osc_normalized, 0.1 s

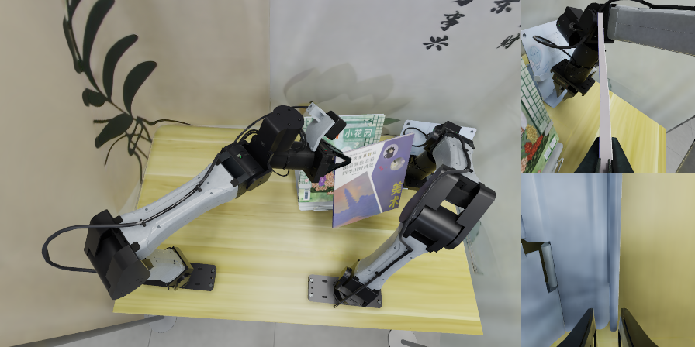R 332 -404 36, 0 2 -100, -100 4 0, 17. L 250 -148 315, 17 -94 -30, -80 -31 51, 5. Camera -34 13 863, 39 2 -92, 9 -100 2

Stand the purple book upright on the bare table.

[0.000, 0.003, 0.061, -0.004, -0.001, -0.003, 0.63, -0.006, -0.043, -0.028, 0.018, -0.040, 0.014, 1.00]
